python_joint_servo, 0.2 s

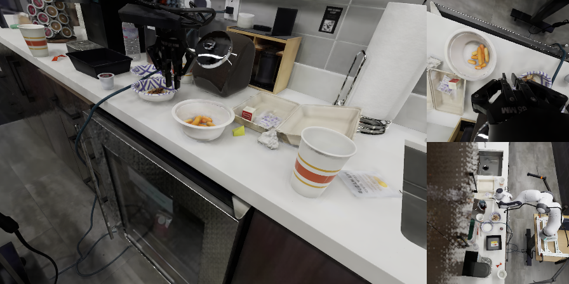R joints -33 21 10 -107 -6 130 -39, 580 -261 91, 1 -3 -100, -31 95 -3, 22. Camera 207 -687 304, 66 48 -58, 64 -76 10
arm.servo_j([-0.581, 0.364, 0.177, -1.873, -0.098, 2.268, -0.684])
arm.gripper.move(0.022)

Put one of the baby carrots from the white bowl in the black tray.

arm.servo_j([-0.633, 0.414, 0.177, -1.789, -0.067, 2.215, -0.794])
